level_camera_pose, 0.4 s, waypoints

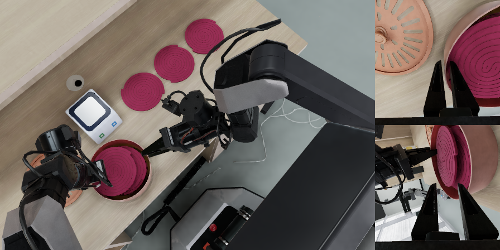R -92 759 181, -87 42 -26, 40 91 12, 26. L -247 803 128, -5 99 14, 96 1 29, 8. Camera 856, 0 95 31, 100 0 0
R477690295413542474540591512026 L438701282495599514596501529008

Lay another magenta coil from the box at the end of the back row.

R475692293413540473539591512026 L438702282495599513596501529007
